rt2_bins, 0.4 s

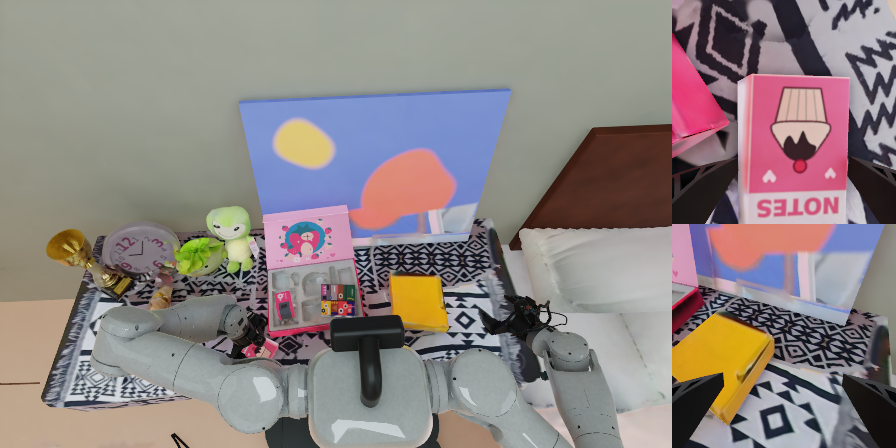R 257 -408 220, 76 32 -57, 39 -92 1, 89. L 226 327 29, -6 -12 -99, -89 45 0, 90. Camera -132 46 1303, 54 0 -84, -4 -100 -2

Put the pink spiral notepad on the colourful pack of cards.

0 128 128 128 128 128 128 1 132 126 120 128 128 128 0
